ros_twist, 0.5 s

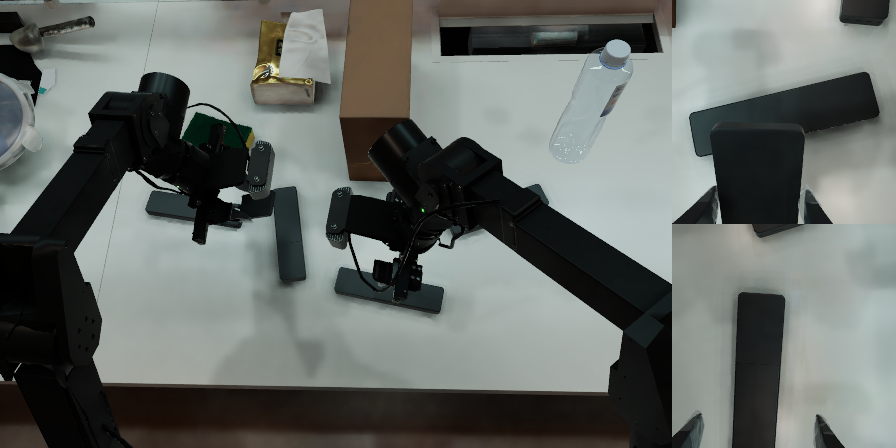R 314 -10 98, 1 29 -96, 99 -15 -4, 55. L 399 186 89, 2 -50 -87, -99 8 -7, 37. Camera -1 4 864, 43 7 -90, 3 -100 -6

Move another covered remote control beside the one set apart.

right_twist: {linear: {x: -0.003, y: 0.003, z: -0.035}, angular: {x: -0.34, y: 0.02, z: -0.01}}
right_gripper: {position: 0.054}
left_twist: {linear: {x: 0.061, y: 0.113, z: -0.071}, angular: {x: 0.78, y: 0.00, z: -0.09}}
left_gripper: {position: 0.026}
